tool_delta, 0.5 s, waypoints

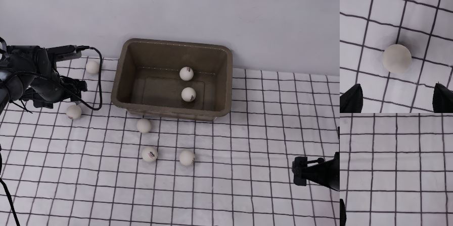R 312 652 253, 3 87 48, 100 -1 -5, 100. L -257 707 449, 2 97 23, 99 -6 16, 59. Camera 815, 0 86 51, 100 0 0

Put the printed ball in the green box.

R476518510498500506501 L506502533502491497499
